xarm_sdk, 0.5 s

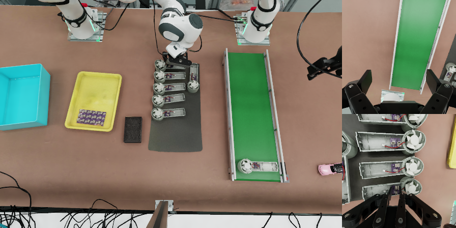R 248 15 44, -1 -29 -96, -1 -96 29, 25. L 551 508 466, -4 5 -100, 12 -99 -6, 88. Camera 885 23 1039, -32 0 -95, -2 100 1
right.set_servo_cartesian([247.8, 15.0, 43.6, 162.9, 0.5, -0.5])
right.set_gripper_position(242)
left.set_servo_cartesian([550.9, 508.2, 465.9, -176.6, 2.2, 7.3])
left.set_gripper_position(847)

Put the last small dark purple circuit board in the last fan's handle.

right.set_servo_cartesian([249.9, 14.8, 43.6, 162.9, 0.1, -0.1])
right.set_gripper_position(0)
left.set_servo_cartesian([550.9, 508.2, 466.0, -176.6, 2.2, 7.3])
left.set_gripper_position(850)
